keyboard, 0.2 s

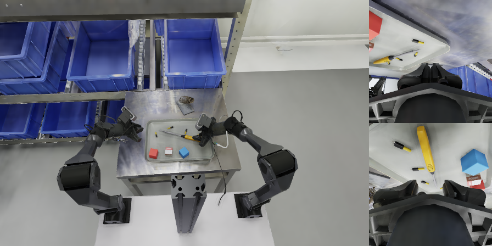R 76 853 495, -62 74 27, -41 -1 -91, 39. L -210 837 512, 52 70 50, -69 -1 73, 0. Camera 942, 1 84 55, 100 -1 0

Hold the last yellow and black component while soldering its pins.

R> f1
